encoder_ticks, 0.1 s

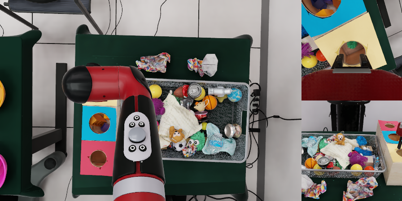R joints 3 -26 0 72 4 45 -50, 713 204 178, -1 0 -100, 49 87 0, 32. Camera 675 33 1031, -1 -1 -100, -3 -100 1
2082,1747,2048,2869,2091,2563,1480,32

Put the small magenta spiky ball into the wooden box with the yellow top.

2083,1744,2046,2870,2091,2563,1482,33
